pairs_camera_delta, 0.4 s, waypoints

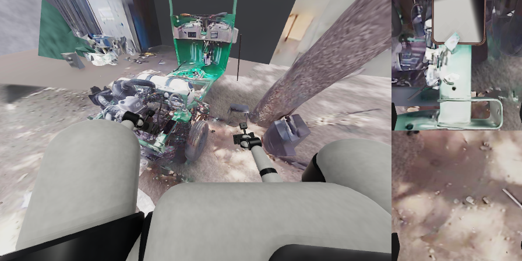R 338 49 812, 13 -8 99, 98 -16 -14, 89. L -293 -5 761, 21 24 95, 93 26 -27, 89. Base. Camera 1120, 1 -69 -73

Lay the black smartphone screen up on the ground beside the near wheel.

L: position x=+0 y=+0 z=+0 rotation rx=+0.0 ry=+0.1 rz=+0.0 grip=-1 | base forward=+20 left=-1 turn_left=-0.8
